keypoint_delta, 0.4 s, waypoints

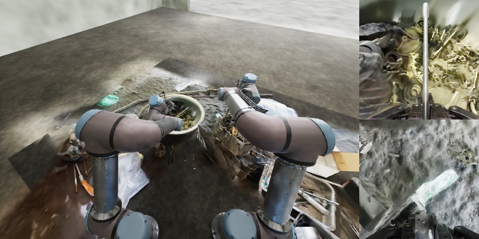R 386 779 743, -6 100 3, 30 -1 95, 26. L -64 855 738, 27 92 27, 72 0 -70, 10. Camera 911, 0 75 66, 100 0 0

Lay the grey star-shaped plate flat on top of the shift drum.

R500487498508499524493500475 L504502504489502503503502489
